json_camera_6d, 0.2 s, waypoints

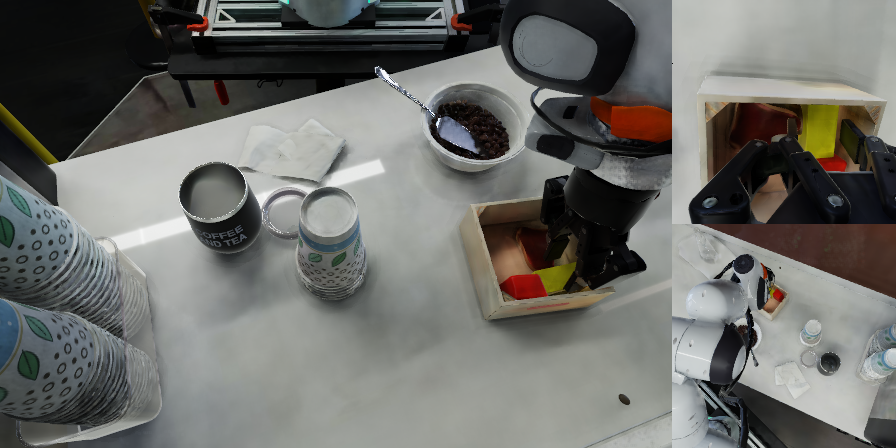R 275 53 517, 7 66 75, 21 72 -66, 40. Camera 532, -2 -46 -89
{"arm": {"position": [0.275, 0.053, 0.517], "rotation": [0.975, -0.202, 0.087, 0.209, 0.724, -0.657], "gripper": 0.040}}

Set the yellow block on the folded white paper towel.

{"arm": {"position": [0.274, 0.055, 0.518], "rotation": [0.976, -0.201, 0.088, 0.209, 0.722, -0.659], "gripper": 0.040}}
